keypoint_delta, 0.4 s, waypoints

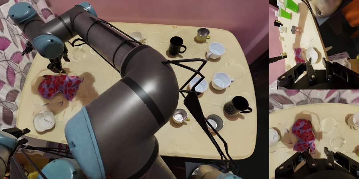R -364 654 416, 0 100 0, 16 0 99, 60. L -480 665 89, 26 80 54, -40 59 -70, 46. Camera 746, -4 92 40, 100 4 0

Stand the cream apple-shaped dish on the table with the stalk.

R512440514496500473504500527 L498456484483525471517475529
